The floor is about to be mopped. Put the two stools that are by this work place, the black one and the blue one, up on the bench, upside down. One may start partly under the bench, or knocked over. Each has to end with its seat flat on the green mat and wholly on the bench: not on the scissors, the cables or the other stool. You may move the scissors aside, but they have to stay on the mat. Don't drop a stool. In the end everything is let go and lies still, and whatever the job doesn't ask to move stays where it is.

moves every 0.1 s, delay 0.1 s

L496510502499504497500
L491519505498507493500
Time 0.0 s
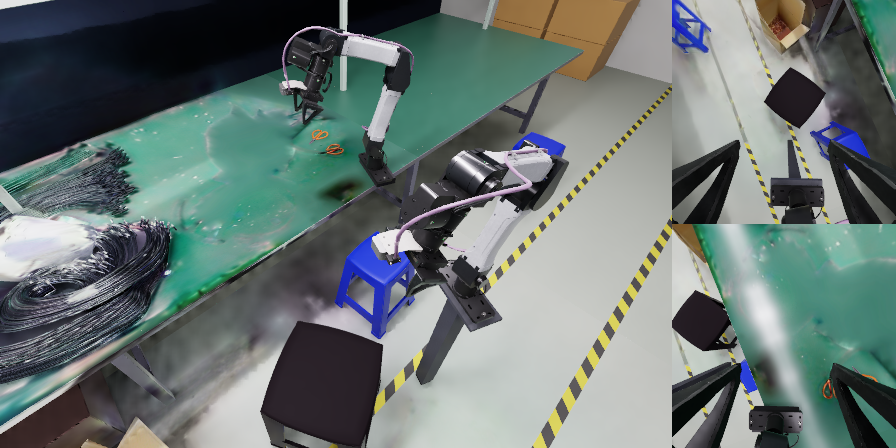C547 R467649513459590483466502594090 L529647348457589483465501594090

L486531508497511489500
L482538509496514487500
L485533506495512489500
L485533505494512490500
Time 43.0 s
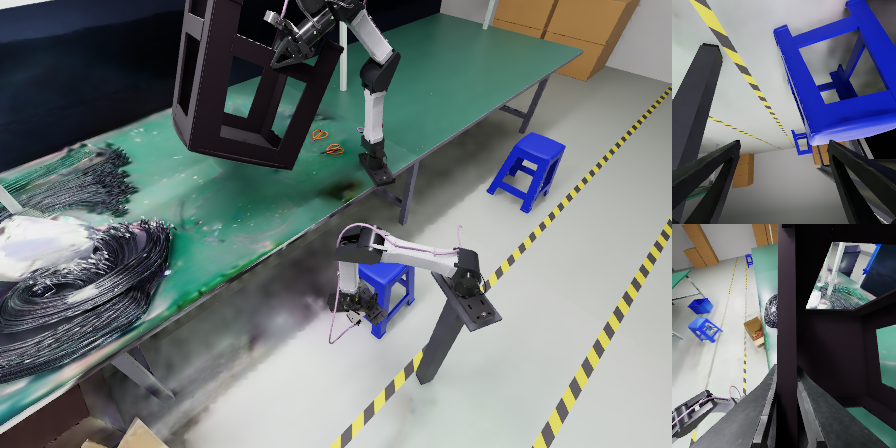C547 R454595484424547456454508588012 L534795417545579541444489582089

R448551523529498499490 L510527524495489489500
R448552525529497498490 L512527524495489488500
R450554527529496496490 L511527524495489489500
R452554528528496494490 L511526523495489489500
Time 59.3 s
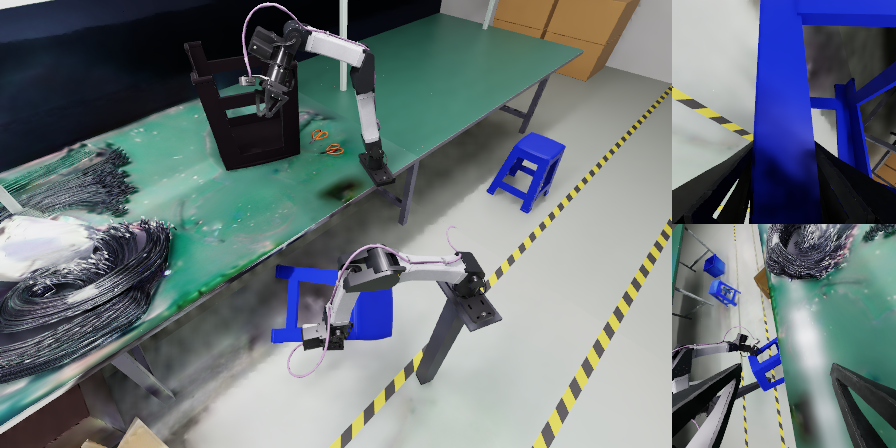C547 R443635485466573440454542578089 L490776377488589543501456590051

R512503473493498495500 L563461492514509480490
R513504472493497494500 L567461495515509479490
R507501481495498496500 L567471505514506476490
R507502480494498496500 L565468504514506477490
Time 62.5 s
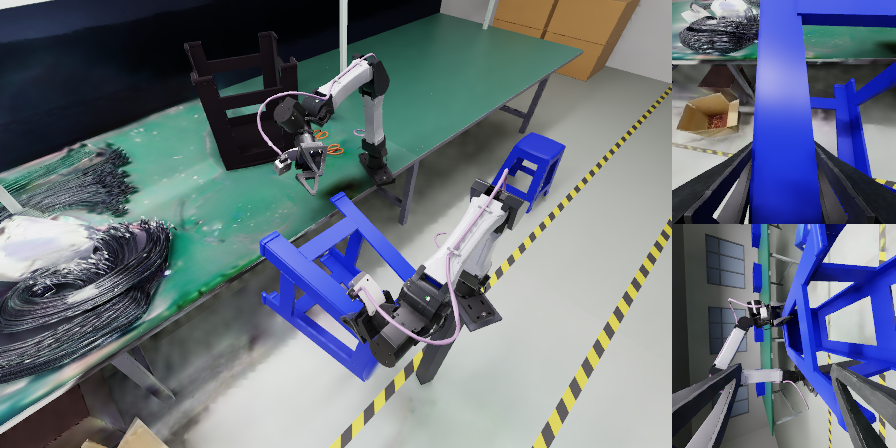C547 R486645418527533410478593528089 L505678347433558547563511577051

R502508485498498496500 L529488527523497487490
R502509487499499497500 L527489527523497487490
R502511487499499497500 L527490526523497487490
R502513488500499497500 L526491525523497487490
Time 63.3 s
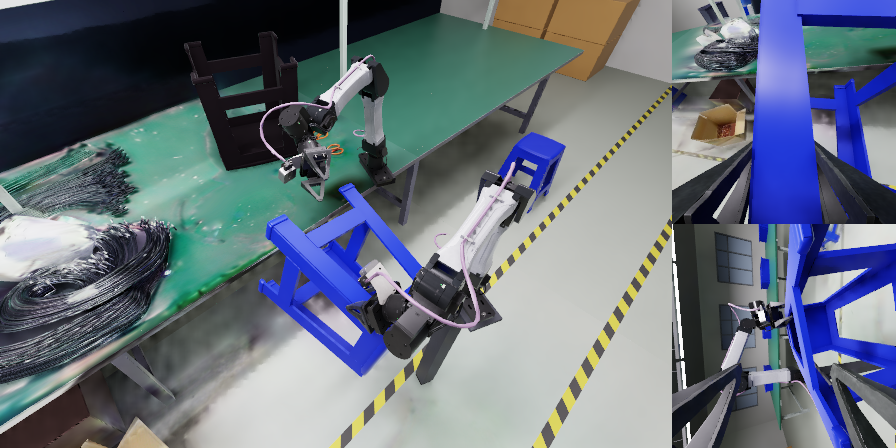C547 R490644413531528409481596523089 L508671348430553547563518575051

R498514492 L522498523524497486490
R497514494 L521500523524497485490
R497513494 L520501522524497484490
R497514495 L520502521524497484490
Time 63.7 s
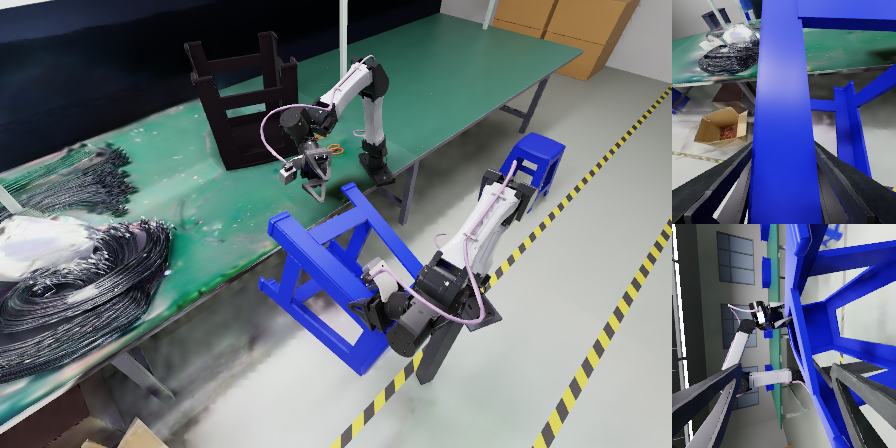C547 R490644412531527409482596522089 L509670349429552547563519575051

R497514495 L520502521524497484490
R497513496 L520502521523497484490
R498508497 L517501521522498485490
R499502499 L515500521520499487490
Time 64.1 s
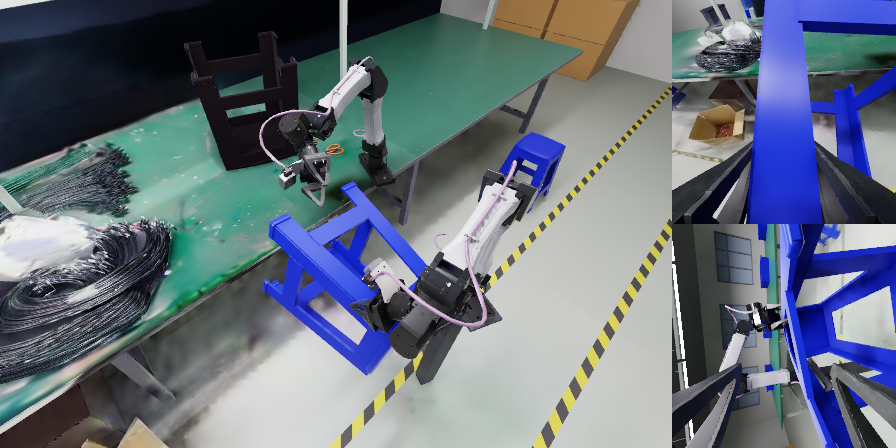C547 R490648411532528409483596524089 L510670349430552548563513577051

L513500519518499488490
L512499517516500490490
L511498516514500492490
L510497515512500494490
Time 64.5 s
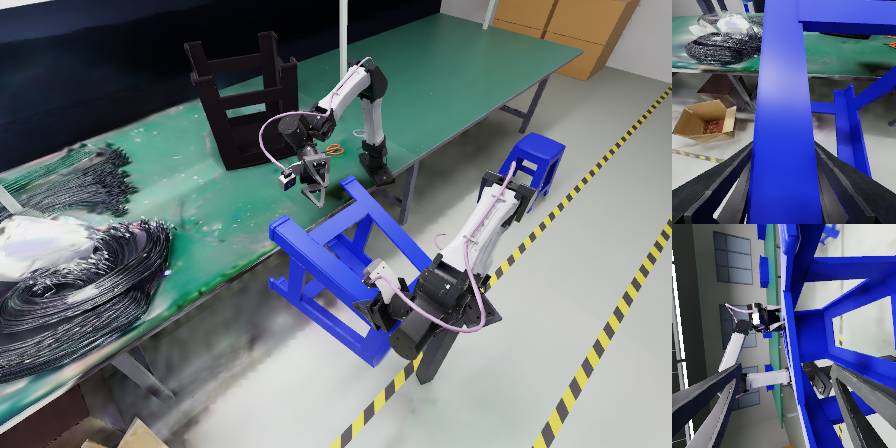C547 R490648411532528409483596524089 L512671351432553551562504578051

L509497514511500495490
L508497513509500496490
L507497511508500497490
L505497509507500498490
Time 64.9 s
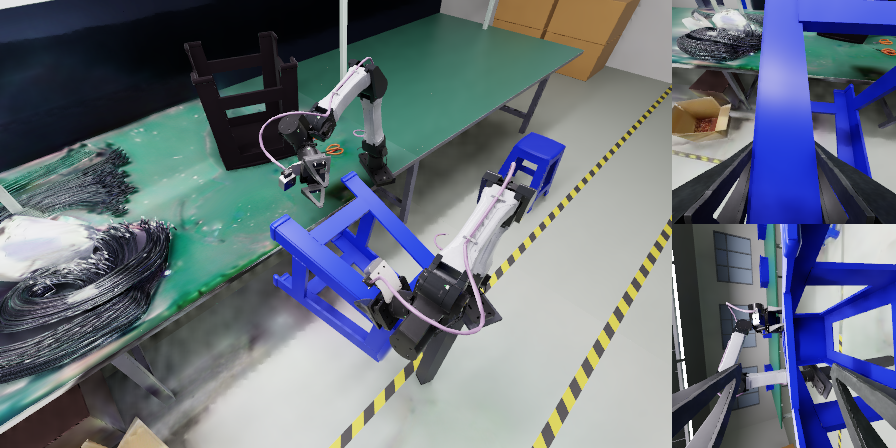C547 R490648411532528409483596523089 L513671352434553553562499578051

L503497508506500499490
L502496506505500500490
L500496504503500501490
L500496503503500502490
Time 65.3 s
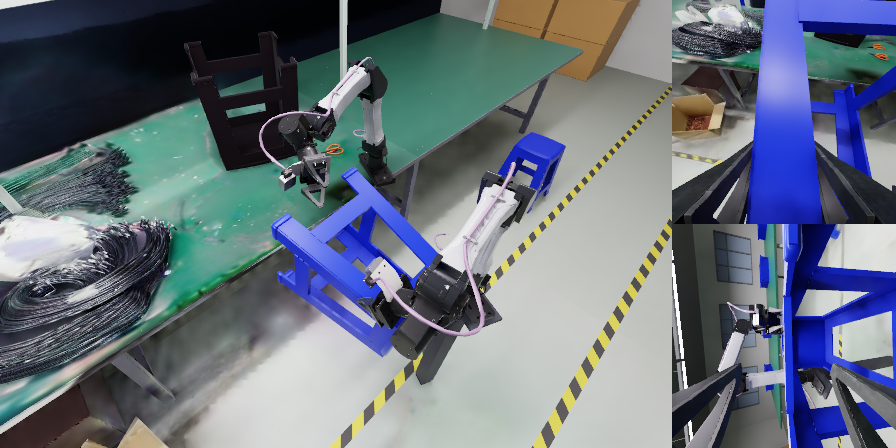C547 R490648411532528409483596523089 L514671354436553555562495578051

L499496503502500502490
L499496502502500502490
L499496503502500502490
L499496503502500502490
L499496502502500502490
L499496502502500502490
L499496502502500502490
L499496503502500502490
L499496502502500502490
R504503495499499499500 L499496502502500502490
R508506489 L499496502502500502490
R513512481498498497500 L499496502502500502490
R515519475498498495500 L498496502502500502490
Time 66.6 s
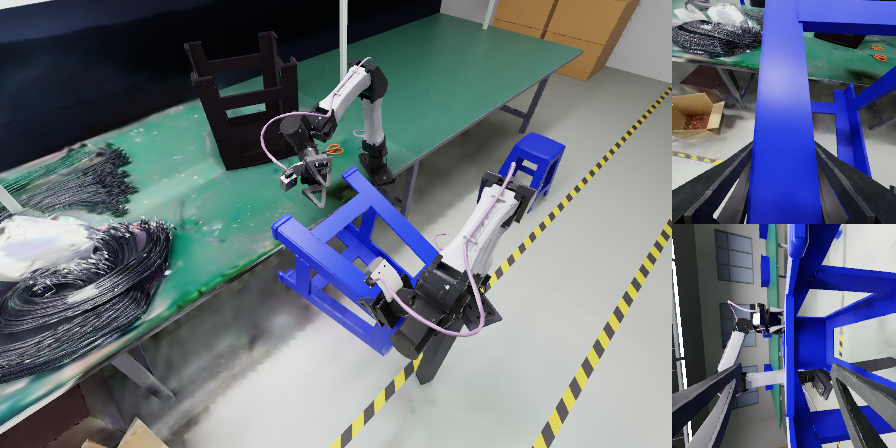C547 R492648409533526409481596521089 L514671354436553555562494578051

R515523471499499495500 L498496502502500503490
R514524471500500496500 L498496502502500503490
R508517478500502497500 L498496502502500503490
R506511481 L498496502502500503490
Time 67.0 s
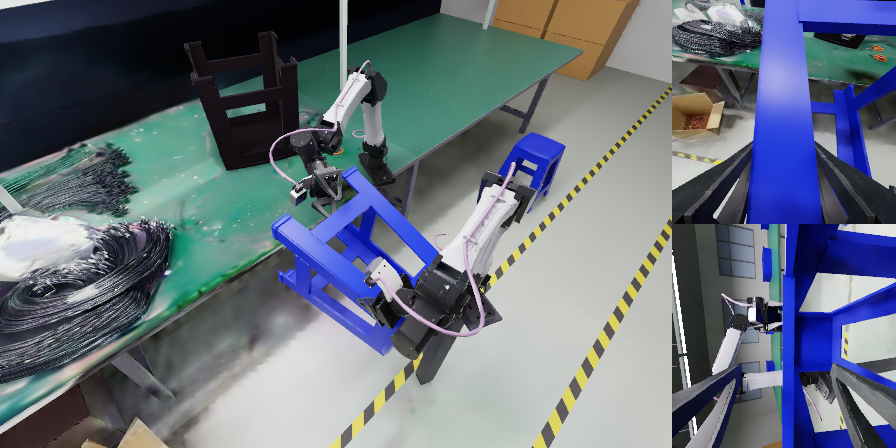C547 R499653401536525410484597520089 L514671354436553555562494578051

R504510483500503498500 L498496502502500503490
R504512483 L498496502501501503490
R505514484502501498500 L498496502501501503490
R502512487 L498495501501500503490
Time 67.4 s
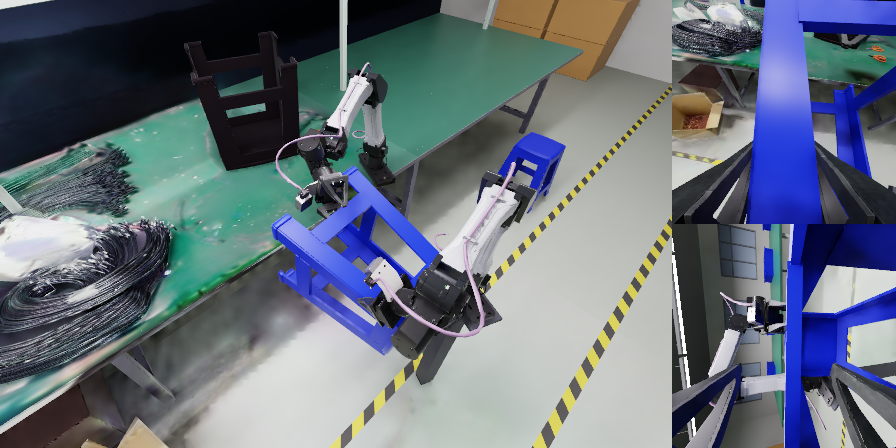C547 R502654397536524410484597520089 L514671354436553555562493578051

R500508488 L498495501501500503490
R499505488 L498495501501500503490
R500503487 L498496501502500503490
R501503487 L497497501502500502490
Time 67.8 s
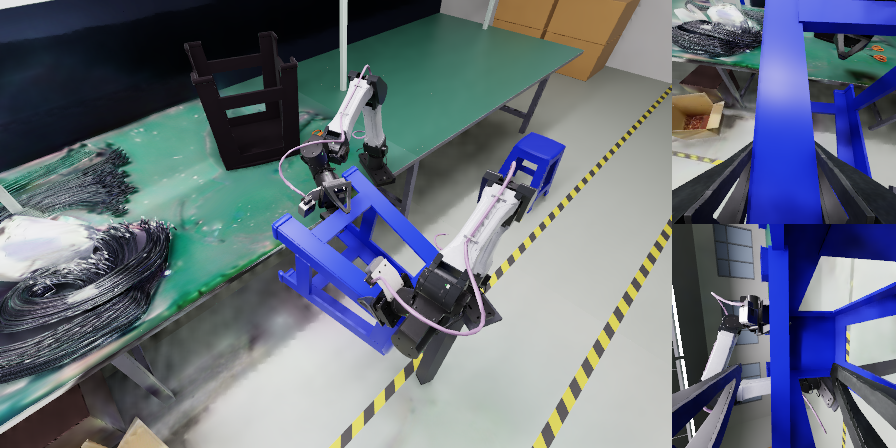C547 R504656395536526410484596521089 L514671354436553555562494578051

R501503487 L497497501502500502490
R499502489 L497497501502501503490
R497501491 L498497501502500502490
R496500493499502499460 L498497501502500502490
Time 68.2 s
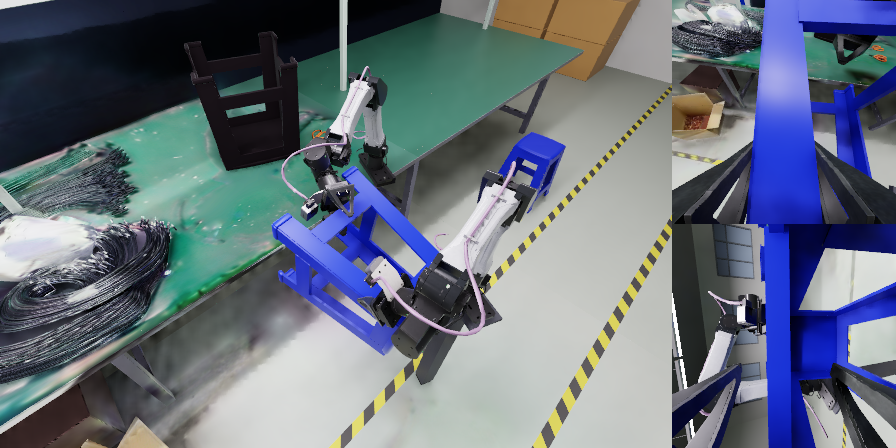C547 R505657394536526410484596521089 L514671354436553555562494578051

R496500494499501499460 L498497501502501502490
R496501494499501499460 L498497501502501502490
R497501495499501499460 L498497501502500502490
R498501497500500500460 L498497501502500502490
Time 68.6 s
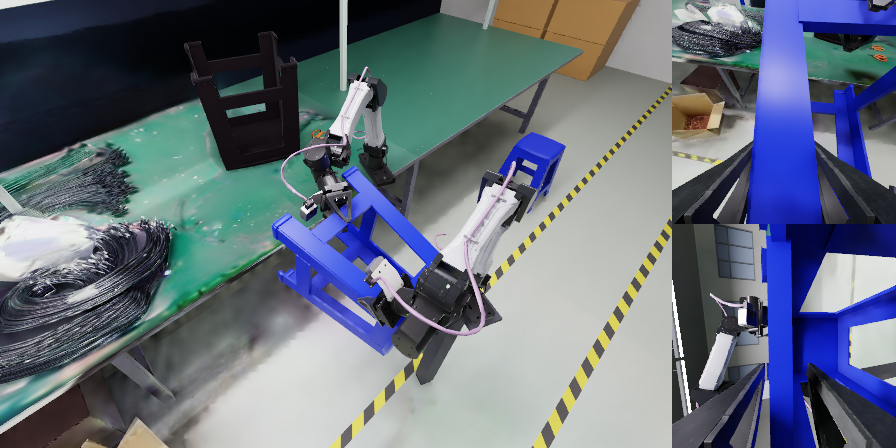C547 R504657392535525410485597521022 L514671354436553555562494578051

R499500499500500500478 L498497501502500502490
R500502500501500499489 L498496502502500502490
R500503500501501499489 L498496502502501502490
R500503500501501499489 L498496502502501502490
R499503500 L498496502502500502490
R499502500 L498496502502500502490
R500502500 L498496502502500502490
R500502500 L498496502502500502490
R500502500 L498496502502500502490
R500502500 L498496502502500502490
R500502500 L498496501502500502490
R500502500 L498496501502500502490
R500502500 L498496501502500502490
R500502500 L498496501502500502490
R500502500 L498496501
R499502501 L498496501502500502490
R500502500 L498496501502500502490
R500502500 L500492500502500502539
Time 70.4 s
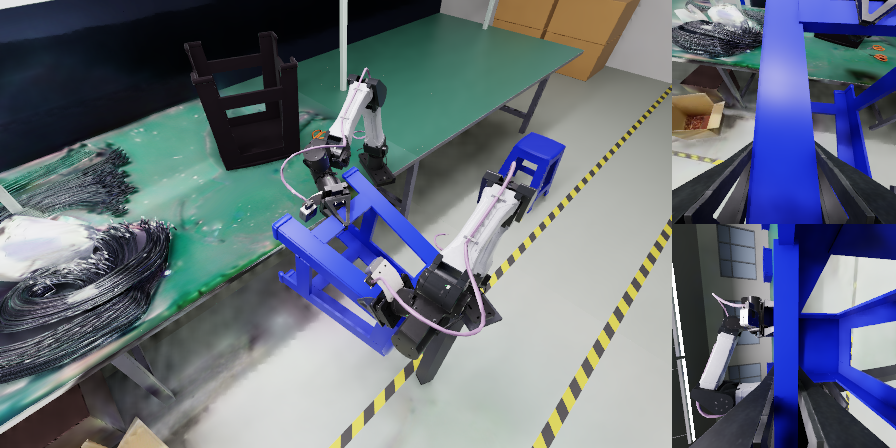C547 R504657392535524410484597520012 L514671354436553555562494578051

L501488499502500502539
L506478494500501502532
R502478501493496502490 L514486483489502499500
R506446499483492505490 L515484478487501499500
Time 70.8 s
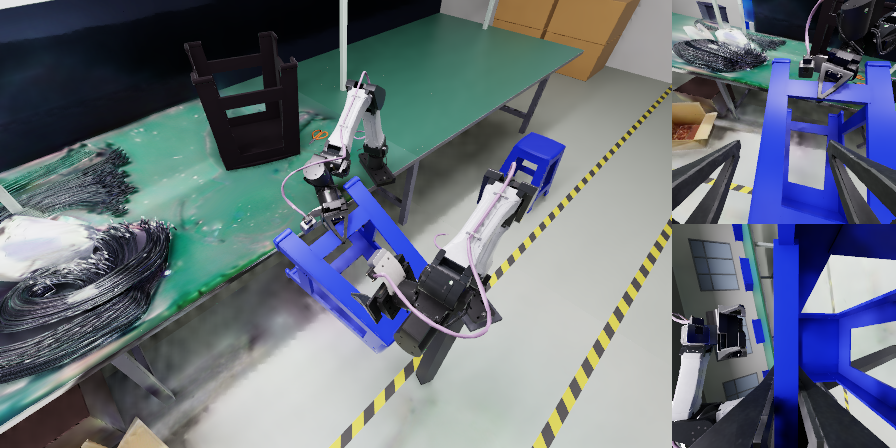C547 R502676394529542414494590542012 L514657355430539560559485579088

R508426494476490507490 L513483480487500499500
R509425493475490508490 L507489484489500500500
R510429494476490507490 L501495486490499501500
R510438496479490506490 L500510487488500498500
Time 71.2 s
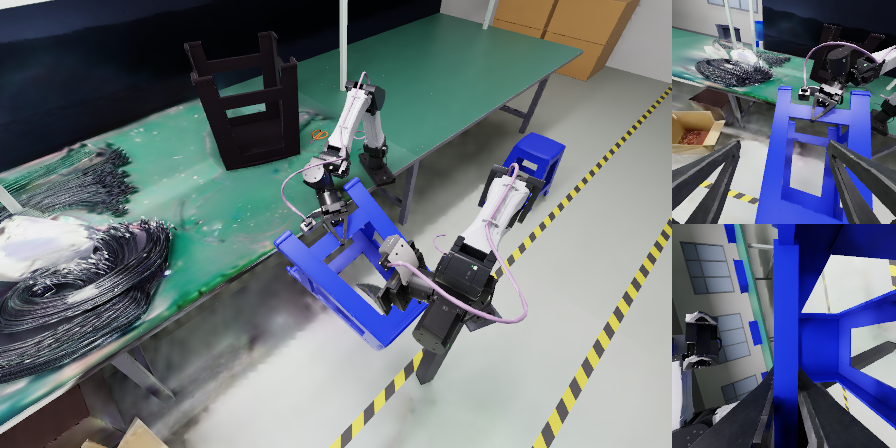C547 R502670393529538412491593537012 L515643353425530558556484581088

R509455497483491504490 L501521487485501496500
R506476498489493503490 L502527487482502495500
R502497498496497501490 L503530486481503494500
R498510498 L503531486480503494500
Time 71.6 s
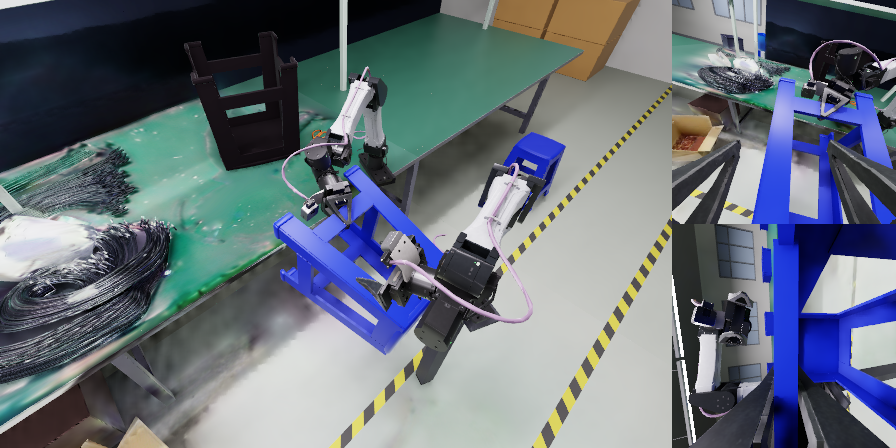C547 R506655392537523410484597519012 L515640353423526559555481581088

R494514498503503500490 L503531486479503494500
R493515498503503500490 L503531486480503494500
R493514498503503500490 L503531487481503493500
R494514498503503500490 L503529489484502492500
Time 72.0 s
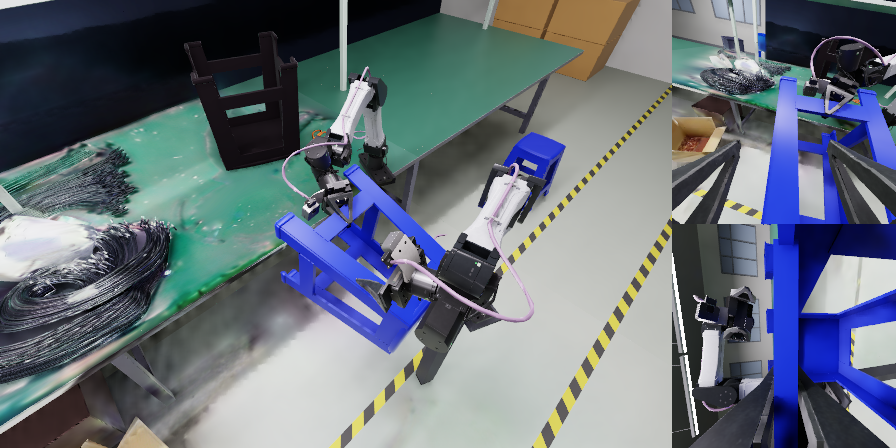C547 R506654392537523410484597518012 L514641351423528557556487582088

R495514498503503500490 L504525492487502492500
R497513498503502499490 L505520495490501492500
R498513498503502499490 L505517498494500492500
R499512499503501499490 L505514499496500493500
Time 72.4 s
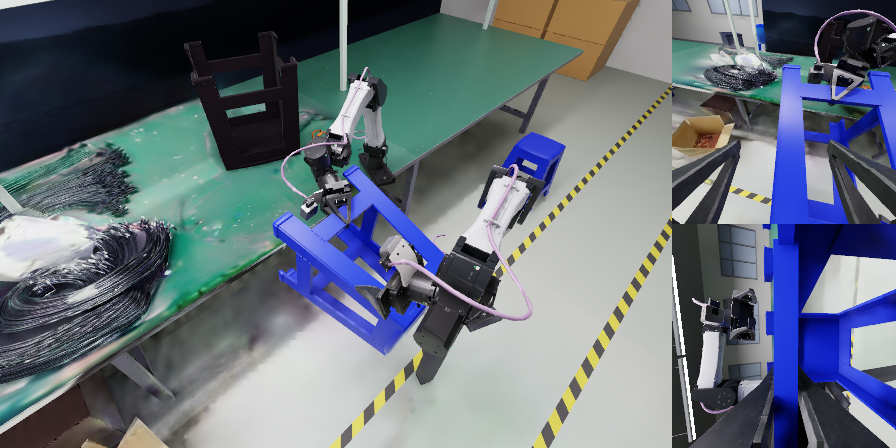C547 R505656392535524409484597519012 L514645349425535555557494582088

R500509499 L504509500498500494500
R502505500 L503504500499500496500
R502502501
R503500501 L501498501
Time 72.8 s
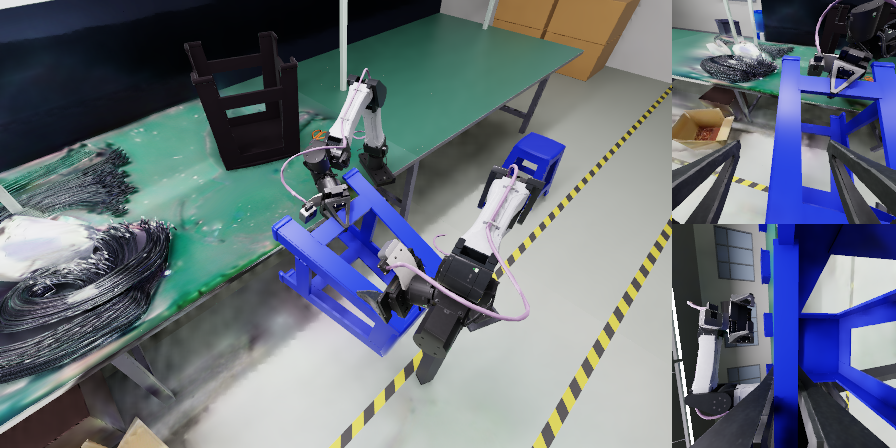C547 R504658392534525410485597521012 L515648349427541554557494582088

R503499501 L500497502
R502499501 L500497502
R502499501 L500497501
R503499501 L500497501
